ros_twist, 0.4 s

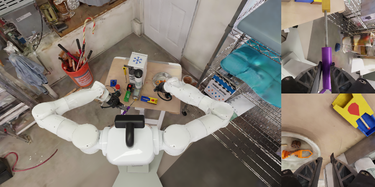R 465 -168 89, 42 32 -85, -43 89 12, 13. L 258 67 128, -28 -70 -65, -41 -53 74, 16. Camera -152 -43 1199, 45 0 -89, 2 -100 0

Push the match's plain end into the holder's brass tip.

right_twist: {linear: {x: -0.083, y: 0.126, z: -0.033}, angular: {x: -0.97, y: 0.21, z: 1.29}}
right_gripper: {position: 0.013}
left_twist: {linear: {x: 0.000, y: 0.000, z: 0.000}, angular: {x: 0.00, y: 0.00, z: 0.00}}
left_gripper: {position: 0.000}
